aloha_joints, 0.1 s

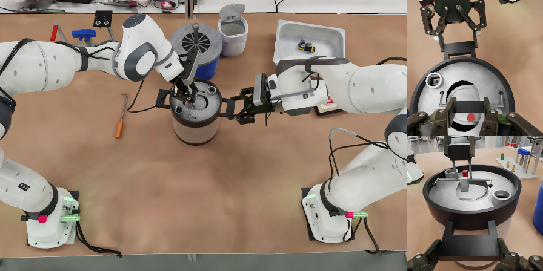R joints 41 -11 -3 -157 111 142 -141, 321 -153 190, 14 84 -52, 99 -16 0, 77. L joints -26 5 -29 -121 -27 137 72, 327 -14 277, -13 -44 -89, -96 29 0, 41. Camera -288 -23 1250, 42 -2 -91, -2 -100 2
[-0.456, 0.086, -0.501, -2.106, -0.473, 2.399, 1.255, 0.47, 0.714, -0.183, -0.060, -2.743, 1.932, 2.471, -2.469, 0.88]

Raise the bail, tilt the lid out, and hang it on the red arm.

[-0.478, 0.050, -0.506, -2.172, -0.461, 2.495, 1.162, 0.01, 0.714, -0.183, -0.060, -2.743, 1.932, 2.471, -2.469, 0.43]
